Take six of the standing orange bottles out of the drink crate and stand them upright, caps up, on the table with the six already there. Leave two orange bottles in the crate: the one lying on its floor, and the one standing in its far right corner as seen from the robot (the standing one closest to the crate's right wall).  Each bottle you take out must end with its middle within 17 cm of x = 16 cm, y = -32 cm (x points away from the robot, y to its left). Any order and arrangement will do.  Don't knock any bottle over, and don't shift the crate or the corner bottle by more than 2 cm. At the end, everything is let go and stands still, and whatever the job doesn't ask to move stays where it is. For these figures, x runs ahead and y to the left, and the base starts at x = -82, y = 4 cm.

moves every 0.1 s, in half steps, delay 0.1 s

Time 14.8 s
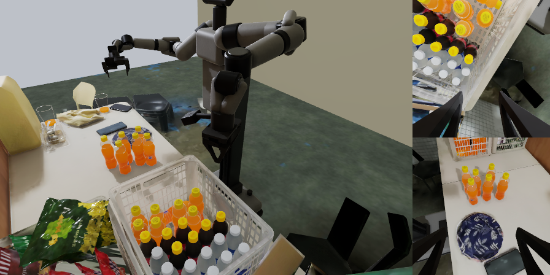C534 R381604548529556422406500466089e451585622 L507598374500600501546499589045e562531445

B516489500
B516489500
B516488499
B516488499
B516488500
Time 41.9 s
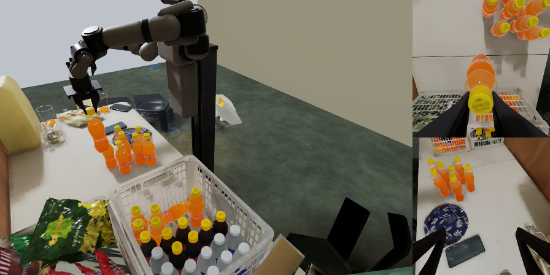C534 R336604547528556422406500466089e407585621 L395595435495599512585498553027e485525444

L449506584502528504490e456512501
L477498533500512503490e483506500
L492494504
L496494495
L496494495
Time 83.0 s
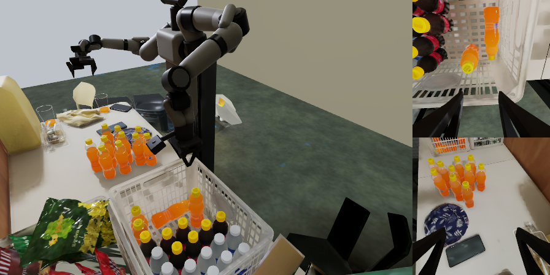C534 R336604548528556422406500467089e407585621 L483617392499600501445498583044e519527451

L511494495
L505496496
L501496498
L500496497
L500496497
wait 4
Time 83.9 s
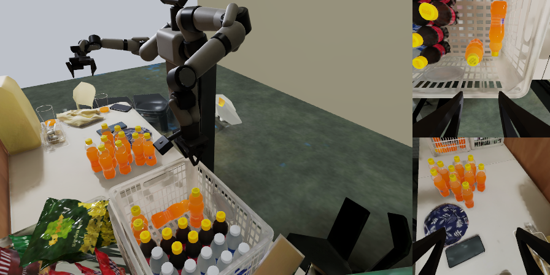C534 R336604547528556422406500466089e406585621 L486616391500600500441500581044e520527451

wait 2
L505526489
L511552478
L513572478
L509576484
L509578491
L507580497
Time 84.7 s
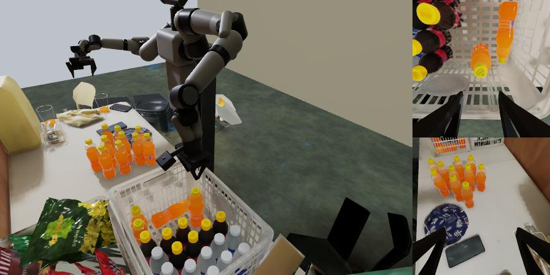C534 R336604547528556422406500466089e406585621 L487629387499600499441500581044e517531447

L504580501
L502578504
L504568505
L505556503
L503532500
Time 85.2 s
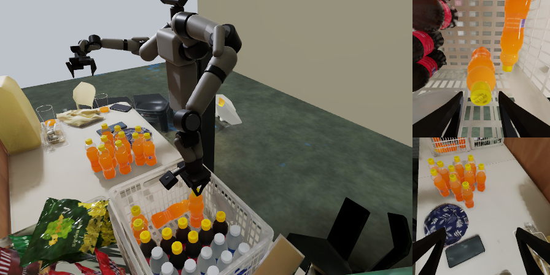C534 R336604547528556422406500466089e406585621 L488646387500600500441500581044e512539442

L502516501
L500506497499500502460
L502504497499500502460
L504502498500500500470
L504502498500500500474
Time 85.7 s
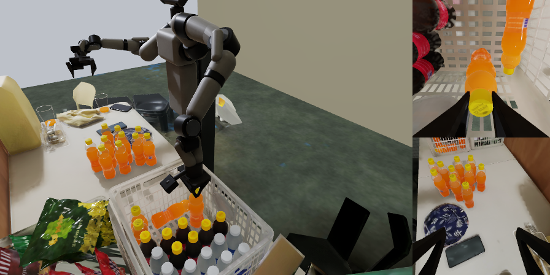C534 R336604547528556422406500466089e406585621 L488649387500600500441500581027e511540441

L504502498500500500474
L504502498500500500474
L504482498
L505462496
L501428498
L501400491
L501380488
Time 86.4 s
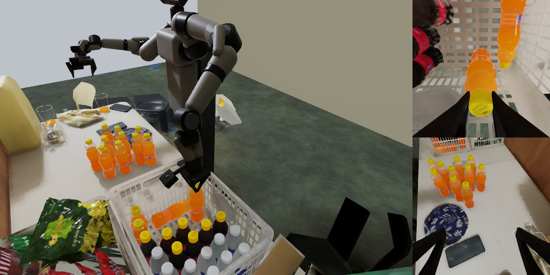C534 R336604547528556422406500466089e407585621 L488642389500600502442498581027e513537443

L498376489
L495374489496512502490
L495374489496524502490
L496380495496526502490
L495384497495526504490
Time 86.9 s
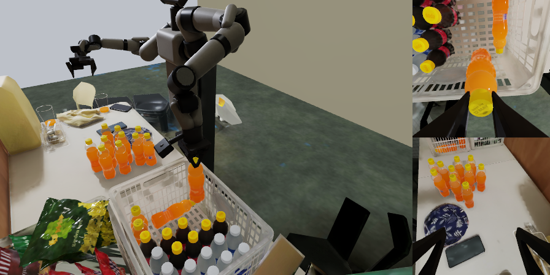C534 R336604547528556422406500466089e407585621 L488614388501600502451499587027e520527451

L488396506498526503490
L484404516498524503490
L474410530498526503490
L468412539496526502490
L461410548496522502490
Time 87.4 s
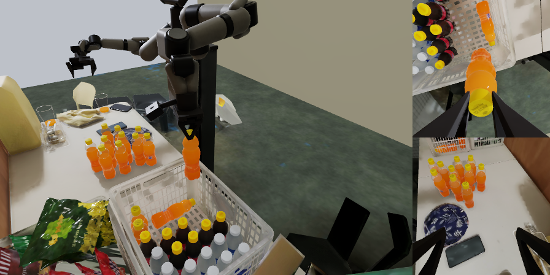C534 R336604547528556422406500466089e407585621 L484592393501600502472498596027e527522460

L456406555496520502490
L471440534496512502490
L490474508
L506496495
L505498496
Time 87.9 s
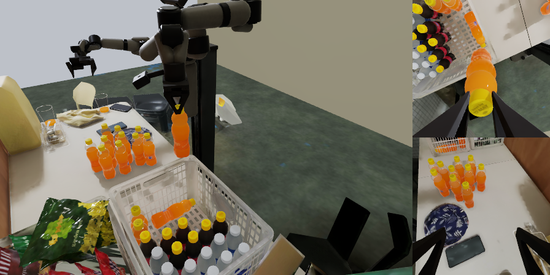C534 R336604547528556422406500466089e407585621 L477578402500600501484499599027e531520464

L505498496
L505498496
L505498496
L505498496
L502498497
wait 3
L488504504500504500490e495500494
L448512515500514500490e481500482
L397524535499528502490e463500466
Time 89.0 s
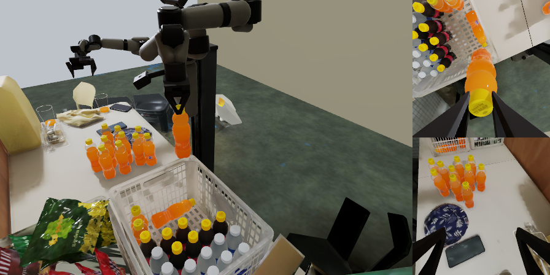C534 R336604547528556422406500466089e407585621 L477578401500600500484500599027e529520463

L347534568500542503490e441500451
L326542597500550503490e425500447
L326544622500554503490e414500449
L340542644500556500490e407500454
L365542660501556498490e404502462
